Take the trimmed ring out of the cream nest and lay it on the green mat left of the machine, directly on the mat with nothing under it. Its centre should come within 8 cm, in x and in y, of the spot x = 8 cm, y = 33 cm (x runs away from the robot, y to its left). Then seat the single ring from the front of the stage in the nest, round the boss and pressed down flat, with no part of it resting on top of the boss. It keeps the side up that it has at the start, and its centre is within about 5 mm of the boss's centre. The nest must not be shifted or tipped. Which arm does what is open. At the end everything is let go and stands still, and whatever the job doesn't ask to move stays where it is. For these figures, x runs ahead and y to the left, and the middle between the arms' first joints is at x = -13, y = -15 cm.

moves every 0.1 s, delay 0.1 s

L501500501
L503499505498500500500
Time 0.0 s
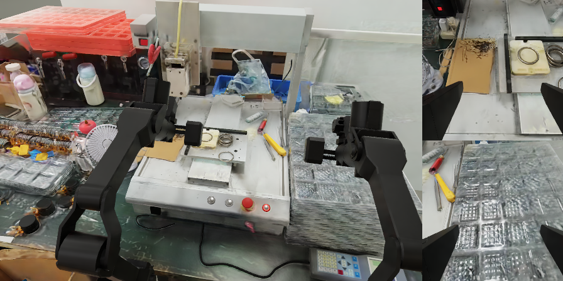C539 R582627391515566574598500480087 L475627414515567573598499480085

L507499511495500500500
L510498516493500500500
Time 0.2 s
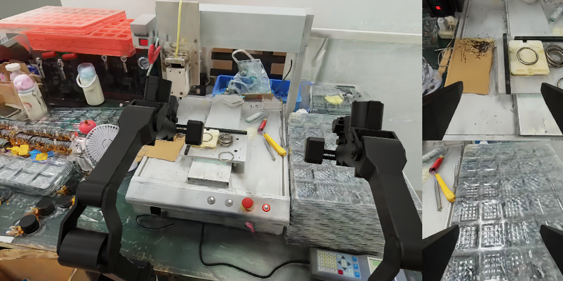C539 R582627391515566574598500480086 L476627415516568571598498480085

L514500520491500501500
L516502523490499502500
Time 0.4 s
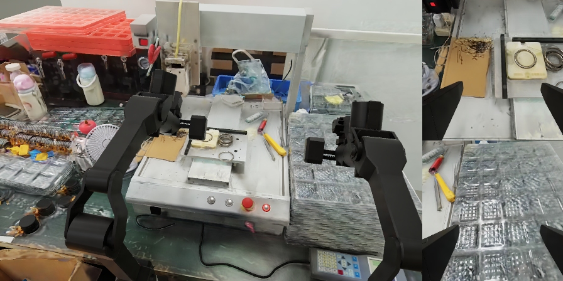C539 R582627391515566574598500480086 L478627418516572567598497480085

L518506524489499502500
L520510524488500502500
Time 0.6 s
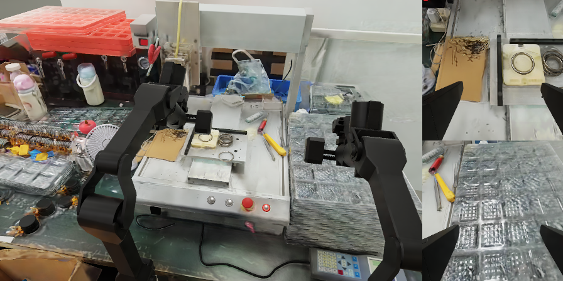C539 R582627391515566574598500480086 L483628424513579560598498481085

L522513523489500502500
L521516521489499503500
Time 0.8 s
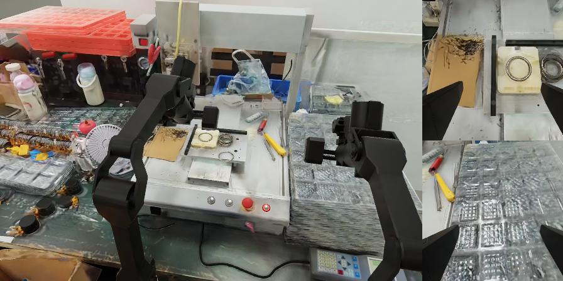C539 R582627391515566574598500480086 L487631429512584553598498481085

L520517519490499503500
L518516514491500503500
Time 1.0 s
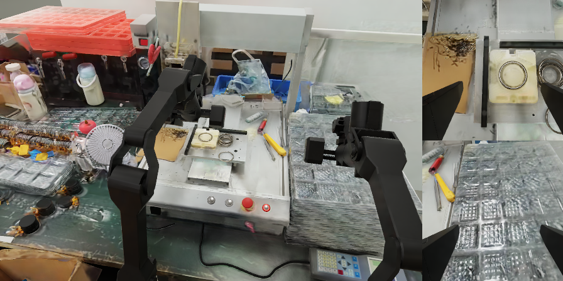C539 R582627391515566574598500480086 L490634432510587549598498482085

L514515512493500503500
L511512508495500502500
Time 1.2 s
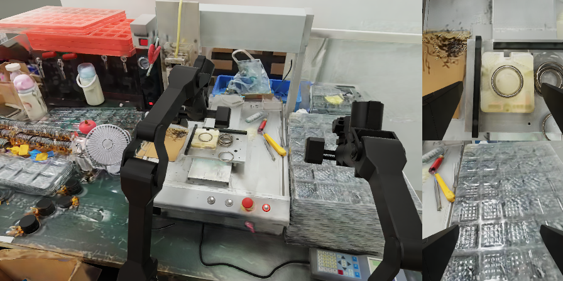C539 R582627391515566574598500480086 L494637434509590543598500482085

L507508504497500501500
L503502502
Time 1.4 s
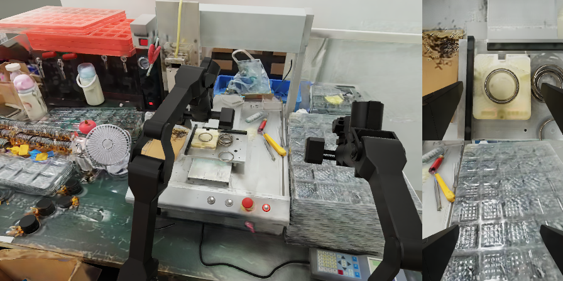C539 R582627391515566574598500480086 L496640435507591540598500481085

hold
hold
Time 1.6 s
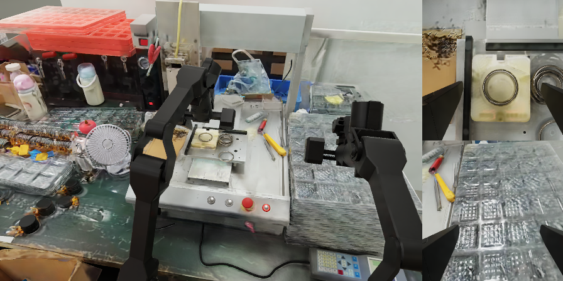C539 R582627391515566574598500480086 L496640436507592539598500482085

hold
hold
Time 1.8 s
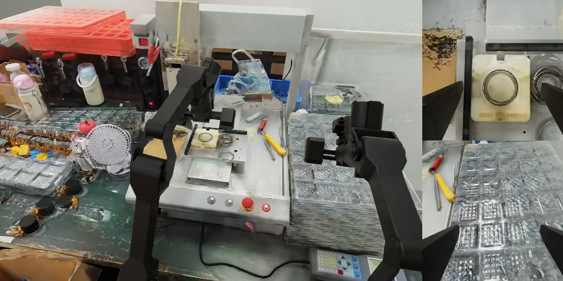C539 R582627391515566574598500480086 L496640436507592539598500482085

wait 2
L500502500500500500470
L500504500500500500470
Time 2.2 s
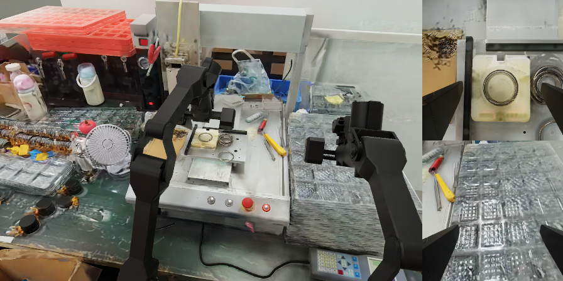C539 R582627391515566574598500480086 L496640436507592539598500482072

L500504500500500500484
L500504500500500500505
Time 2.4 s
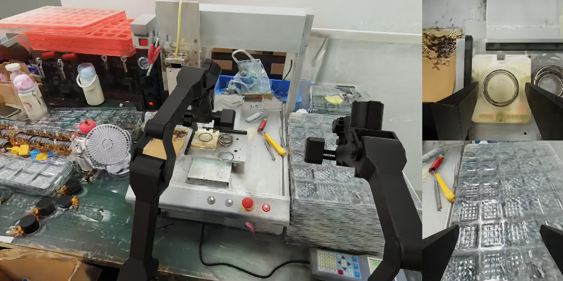C539 R582627391515566574598500480086 L496641436507592539598500482053

L500504501
L501505500
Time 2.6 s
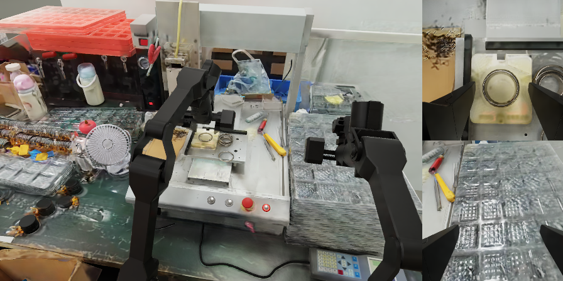C539 R582627391515566574598500480086 L496642436507592539598500482056

L500502500
L500502500
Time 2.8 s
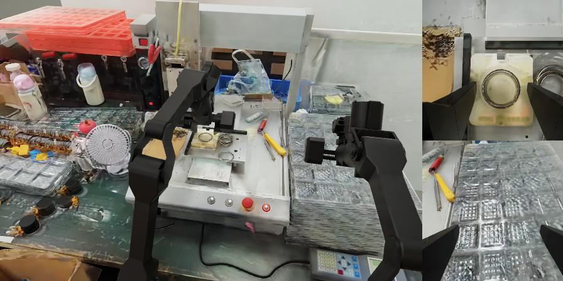C539 R582627391515566574598500480086 L496643436507592539598500482055

L500504500
L500505500
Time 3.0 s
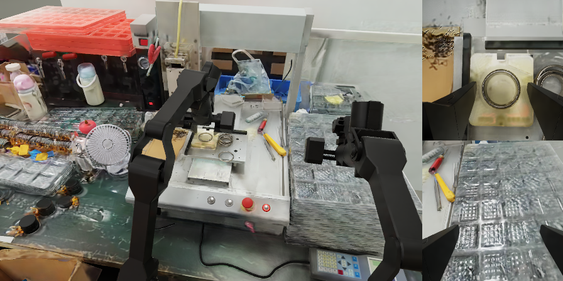C539 R582627391515566574598500480086 L496643436507592539598500482055

L501505500
L500504500
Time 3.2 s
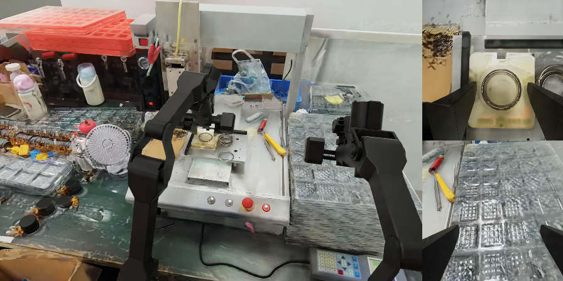C539 R582627391515566574598500480086 L496644436507592539598500482055

L499505500
L500505500
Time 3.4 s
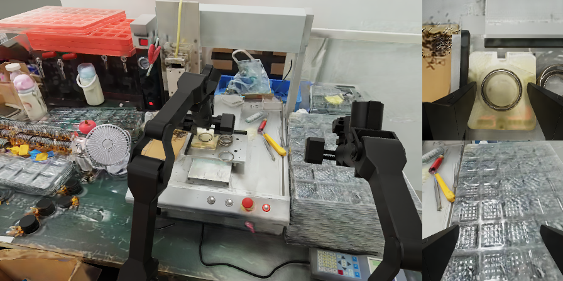C539 R582627391515566574598500480086 L496645436507592539598500482055

L500505500
L501504499
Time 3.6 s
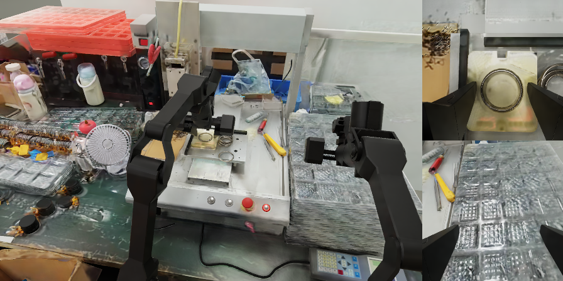C539 R582627391515566574598500480086 L496646436507592540598500482055

L500506499
L500500500
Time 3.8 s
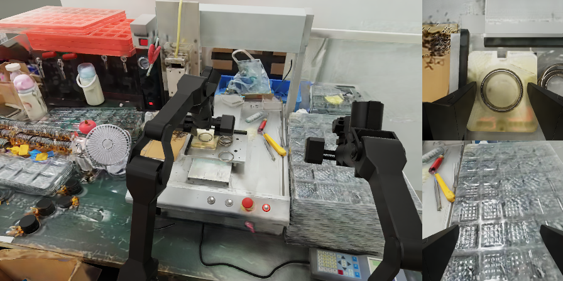C539 R582627391515566574598500480086 L496646436507591540598500482055

L500500500500500500500
hold
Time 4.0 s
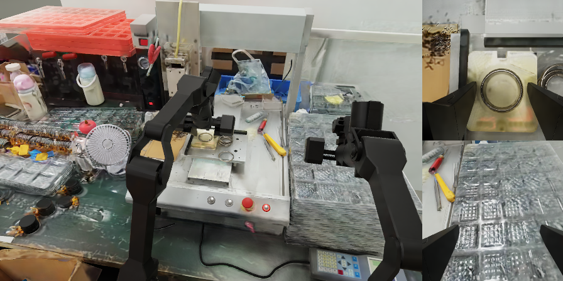C539 R582627391515566574598500480086 L496646436507591540598500482055

hold
L500501500500500500482
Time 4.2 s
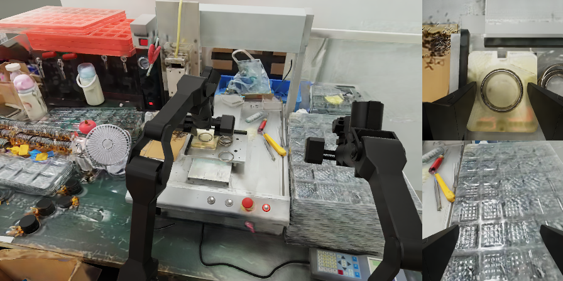C539 R582627391515566574598500480086 L496646436507591541598500482055

L500500500500500500482
L500500500500500500493
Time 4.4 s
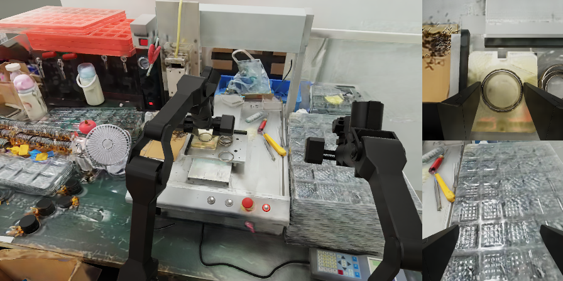C539 R582627391515566574598500480086 L496646436507591541598500482044

L500500500500500500495
L500501500499500500495
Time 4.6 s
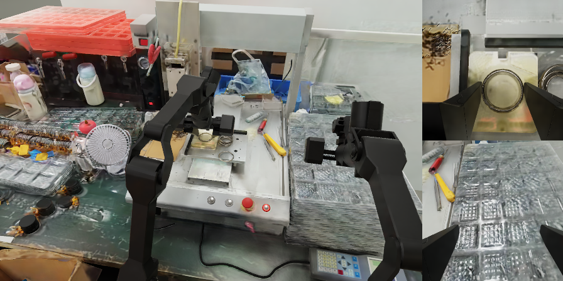C539 R582627391515566574598500480086 L496646436507591541598500482043

L500499500500500500495
L501499500500500500505
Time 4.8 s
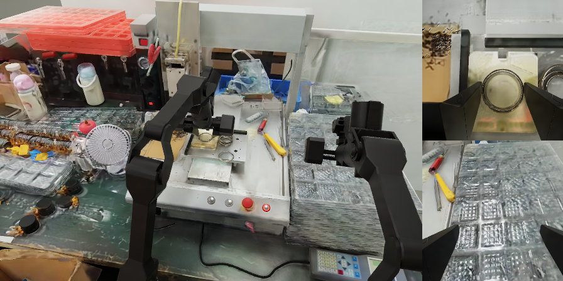C539 R582627391515566574598500480086 L496646436507591541598500482043

hold
L500493500
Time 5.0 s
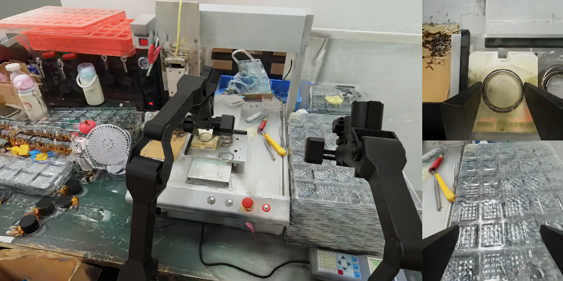C539 R582627391515566574598500480086 L496646436507591540598500482043

L499487500
L497477496502499500500
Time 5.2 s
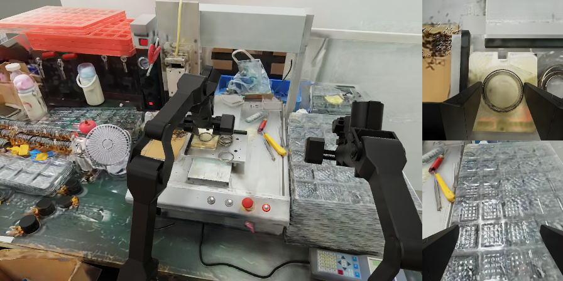C539 R582627391515566574598500480086 L496645436507591540598501482043

L492471493503498500500
L484465486504497499500
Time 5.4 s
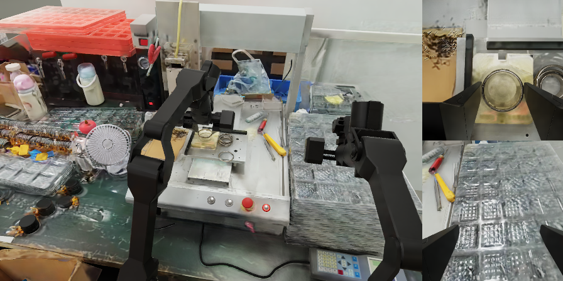C539 R582627391515566574598500480086 L496640435507591541598501482043

L477461480504496499500
L475463479504496499500
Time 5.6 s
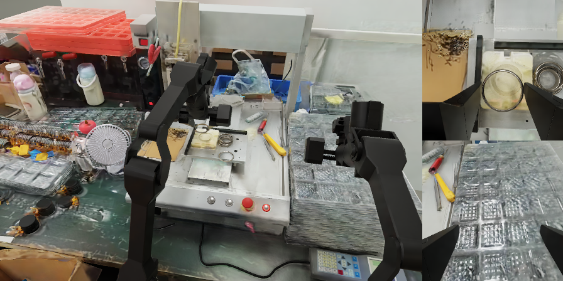C539 R582627391515566574598500480086 L492633432506590544599501485043

L477466481504496499500
L488480489503498500500
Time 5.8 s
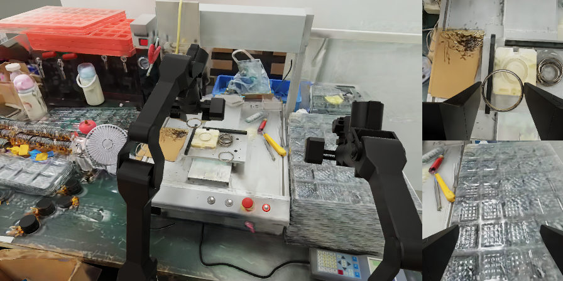C539 R582627391515566574598500480086 L487626429505589546599500488043

L496493496
hold
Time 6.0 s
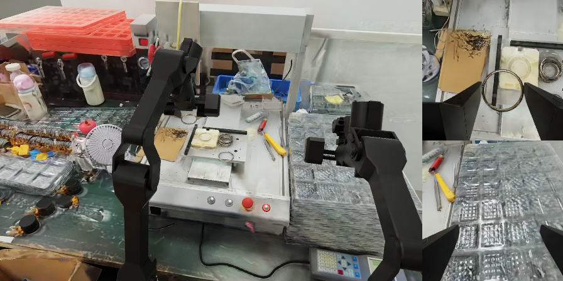C539 R582627391515566574598500480086 L485622427505588548599500489043

hold
hold
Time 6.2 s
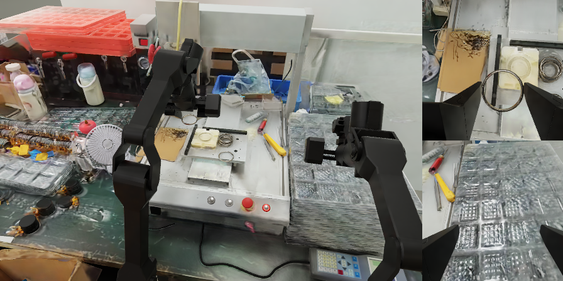C539 R582627391515566574598500480086 L485622427505588548599501489043

hold
L498500501
L493504504500499500500
L485510507499497500500
L476515509499495500500
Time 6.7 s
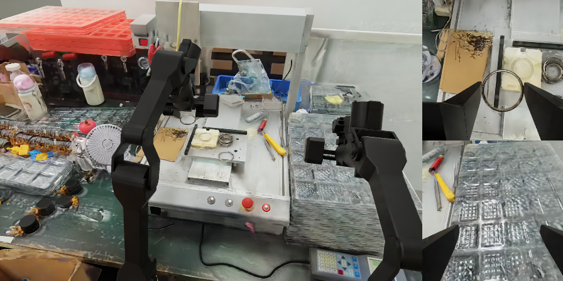C539 R582627391515566574598500480086 L483623428504588548600501490043

L468519510499493500500
L462524510499492500500
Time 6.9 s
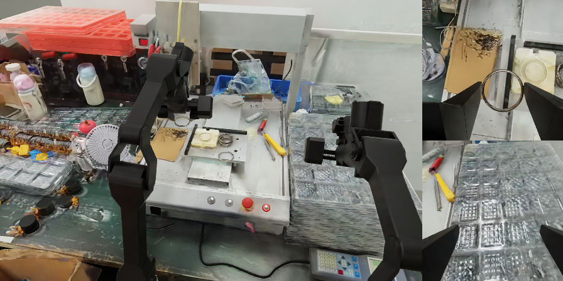C539 R582627391515566574598500480086 L477627430502588547600500494043

L455529509498491500500
L448533506498489500500
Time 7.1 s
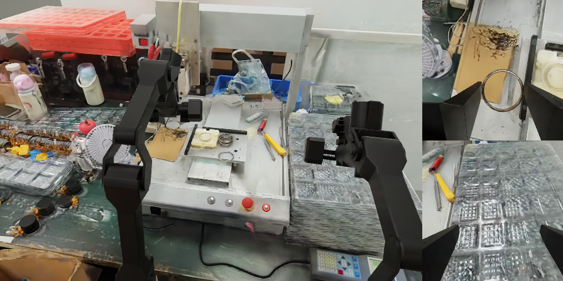C539 R582627391515566574598500480086 L469632432499588547600501501043

L444537501498488500500
L441540495499488500500
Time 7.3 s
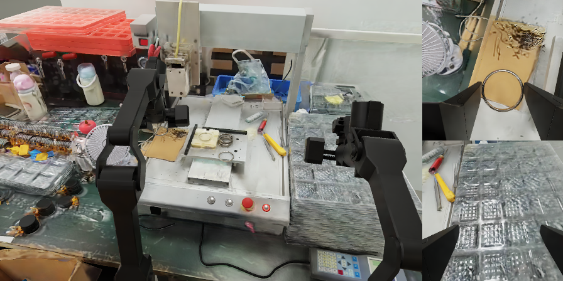C539 R582627391515566574598500480086 L458639432496589545600500509043

L439543488498488500500
L439544482498488500500
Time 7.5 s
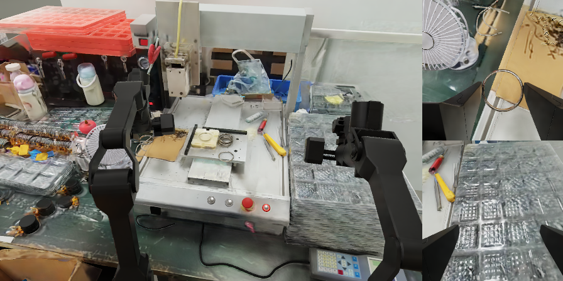C539 R582627391515566574598500480086 L446647431492590544598501517043

L441545475498487500500
L445546468499487500500
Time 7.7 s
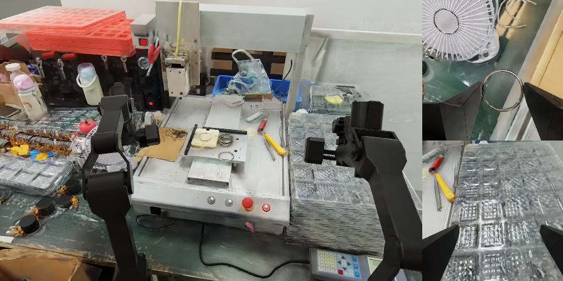C539 R582627391515566574598500480086 L434656427488590542597501526043

L449546462499487499500
L455544459499488499500
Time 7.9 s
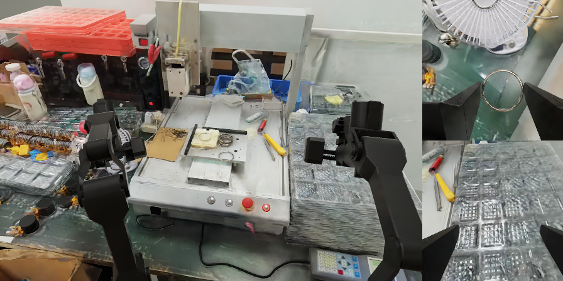C539 R582627391515566574598500480086 L423665420485590540594500535043

L462541457499488499500
L470538457499489500500
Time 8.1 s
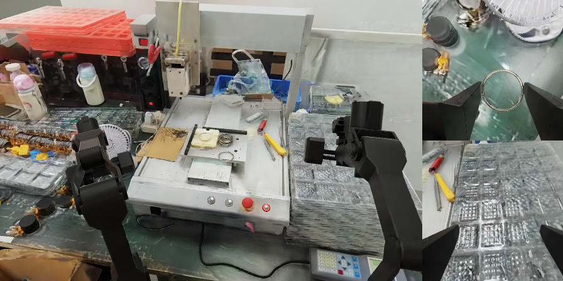C539 R582627391515566574598500480086 L414673411482591538590500543043

L477534458499490499500
L482531461499492499500
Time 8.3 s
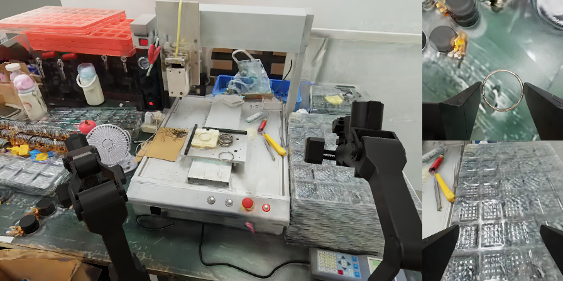C539 R582627391515566574598500480086 L409680402479591536587500550043

L488526466499493499500
L491519472500494500500
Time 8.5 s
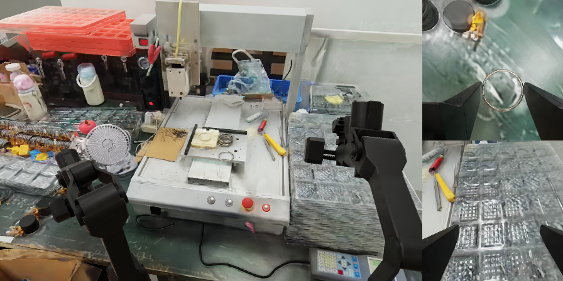C539 R582627391515566574598500480086 L405687393478591534583500556043

L495514479500495500500
L497509488
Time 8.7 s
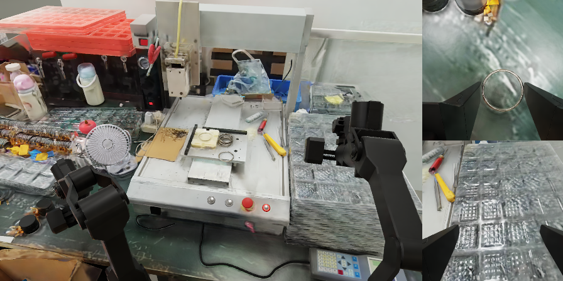C539 R582627391515566574598500480086 L404690389477591533581499558043

L500503496
hold
